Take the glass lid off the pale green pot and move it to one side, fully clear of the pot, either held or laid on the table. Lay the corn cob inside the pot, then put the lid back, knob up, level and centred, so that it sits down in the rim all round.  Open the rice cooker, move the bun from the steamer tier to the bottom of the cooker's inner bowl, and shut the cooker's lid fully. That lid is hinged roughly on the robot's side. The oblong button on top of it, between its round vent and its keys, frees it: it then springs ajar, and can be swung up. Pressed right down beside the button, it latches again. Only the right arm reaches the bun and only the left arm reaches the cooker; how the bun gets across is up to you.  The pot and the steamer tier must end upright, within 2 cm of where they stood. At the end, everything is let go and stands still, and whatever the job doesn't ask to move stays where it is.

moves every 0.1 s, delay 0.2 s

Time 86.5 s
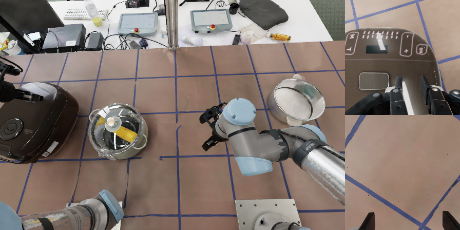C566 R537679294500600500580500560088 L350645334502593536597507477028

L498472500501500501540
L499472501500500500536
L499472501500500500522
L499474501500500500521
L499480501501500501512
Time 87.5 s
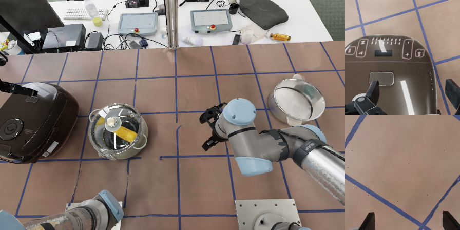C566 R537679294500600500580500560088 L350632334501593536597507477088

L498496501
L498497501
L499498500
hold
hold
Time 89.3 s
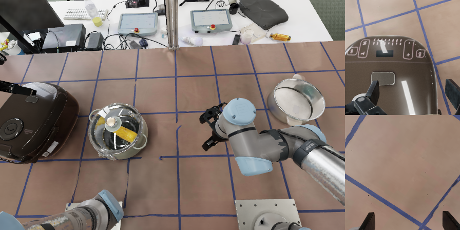C566 R537679294500600500580500560088 L350631334501593537597508478088

done
